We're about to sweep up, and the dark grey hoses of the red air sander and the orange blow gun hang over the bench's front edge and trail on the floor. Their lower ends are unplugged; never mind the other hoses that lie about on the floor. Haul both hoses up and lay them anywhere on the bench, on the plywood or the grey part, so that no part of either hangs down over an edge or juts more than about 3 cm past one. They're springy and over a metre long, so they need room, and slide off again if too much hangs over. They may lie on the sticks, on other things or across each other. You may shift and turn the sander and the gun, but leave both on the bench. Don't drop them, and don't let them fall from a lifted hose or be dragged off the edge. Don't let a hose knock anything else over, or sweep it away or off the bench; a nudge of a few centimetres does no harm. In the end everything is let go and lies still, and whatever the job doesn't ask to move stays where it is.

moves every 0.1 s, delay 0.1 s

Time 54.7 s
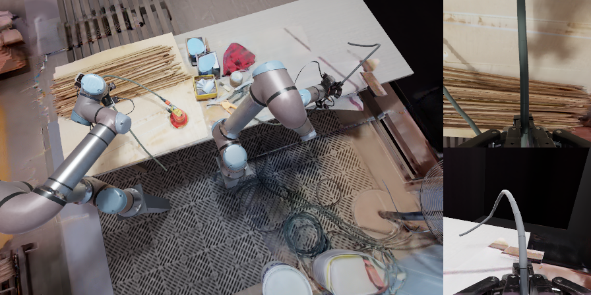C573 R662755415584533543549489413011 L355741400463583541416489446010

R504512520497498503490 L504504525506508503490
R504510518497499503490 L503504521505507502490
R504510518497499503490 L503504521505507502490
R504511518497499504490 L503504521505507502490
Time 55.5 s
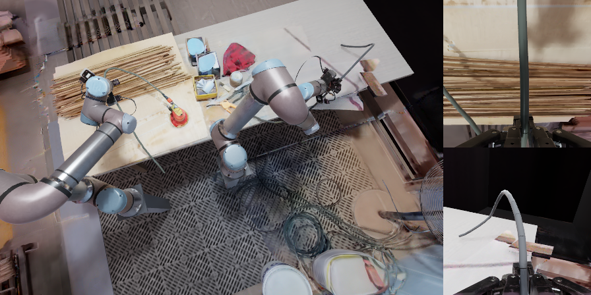C573 R664760424581540543551488415011 L358743411466577553411491456010

R504511517497499504490 L503504521505507502490
R504511517497499504490 L503504521505507502490
R504511517497499504490 L503504521506507502490
R504512518497499504490 L503504522506507503490
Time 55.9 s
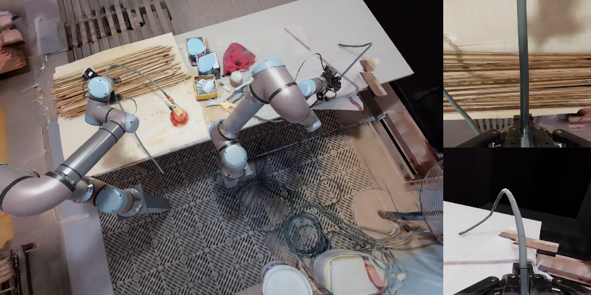C573 R665763428579543543553488416011 L359743416468574559408491462010

R505512519497498505490 L504504523506508503490
R505513519496498505490 L504505524506508503490
R505513520496498505490 L504505524506508503490
R504511517497499504490 L503504521505507502490
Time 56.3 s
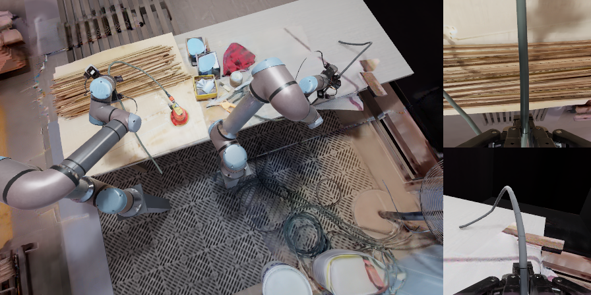C573 R667765433577548543554488417011 L360744421470570564406490467010

R504511517497499504490 L503504521505507502490
R504511517497499504490 L503504521505507502490
R504512518497499504490 L503504523506507502490
R504513519496499505490 L504504524506507503490
